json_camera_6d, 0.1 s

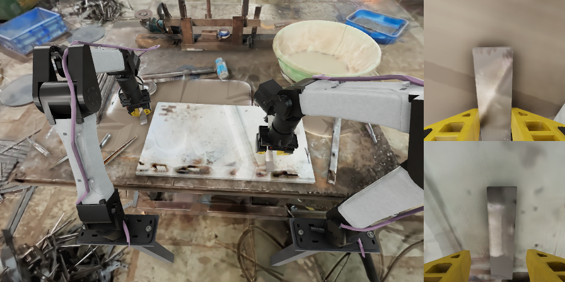R 181 32 646, -1 52 85, 100 7 -3, 45. L -270 -111 812, 1 50 86, 96 -24 12, 24. Camera 607, -3 -57 -82
{"right": {"position": [0.181, 0.032, 0.646], "rotation": [0.072, -0.850, 0.522, 0.997, 0.065, -0.031], "gripper": 0.045}, "left": {"position": [-0.270, -0.111, 0.812], "rotation": [-0.267, -0.831, 0.489, 0.964, -0.236, 0.125], "gripper": 0.024}}

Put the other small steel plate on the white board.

{"right": {"position": [0.184, 0.000, 0.616], "rotation": [0.129, -0.896, 0.425, 0.990, 0.142, -0.001], "gripper": 0.069}, "left": {"position": [-0.271, -0.143, 0.779], "rotation": [-0.269, -0.877, 0.397, 0.963, -0.247, 0.107], "gripper": 0.000}}
